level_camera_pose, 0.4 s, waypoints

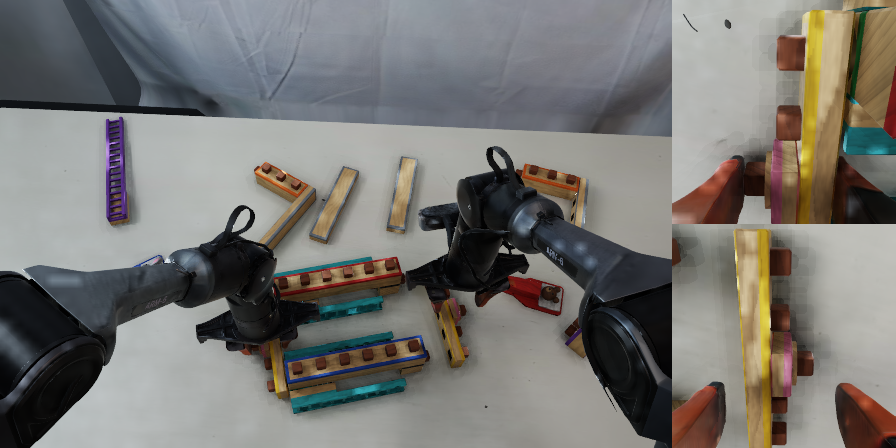R 177 696 335, 2 100 -9, 99 0 16, 55. L -103 736 284, 2 100 -2, 98 -1 20, 42. Camera 758, 0 83 55, 100 0 0
R544674334502600491599500516055 L474684321502600498598499520042

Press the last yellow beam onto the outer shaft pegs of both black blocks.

R544675334501600491599500516056 L474684321502600498598499520000
